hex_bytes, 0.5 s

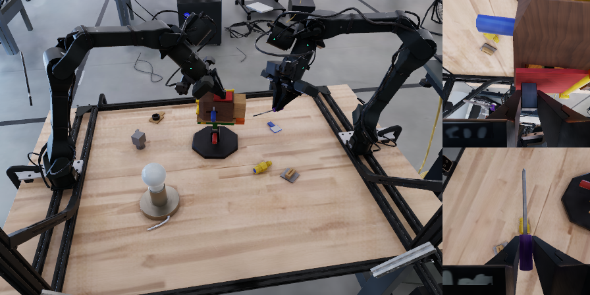R 158 517 715, -40 80 -45, -49 23 84, 11. L 1 508 775, 69 72 -8, 1 10 99, 14. Camera 726, 0 69 73, 100 0 0

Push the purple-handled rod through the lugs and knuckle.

7F891471D7848739A5FFF7FE8007FD800800800FFF
